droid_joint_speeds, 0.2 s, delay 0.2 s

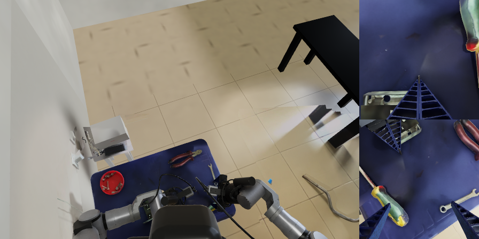R joints -12 -60 27 -117 -67 57 -138, 307 -183 85, 20 51 -84, 98 -17 13, 103. L joints -36 30 -64 -103 30 58 79, 284 -40 16, 22 -45 -87, -90 -43 0, 3. Camera 50 -15 1295, 49 -1 -87, -3 -100 0

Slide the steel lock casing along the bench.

[-0.01, -0.01, 0.02, 0.00, 0.00, -0.02, 0.01, 0.00, 0.00, -0.01, 0.00, 0.01, 0.00, 0.00, -0.01, 1.00]
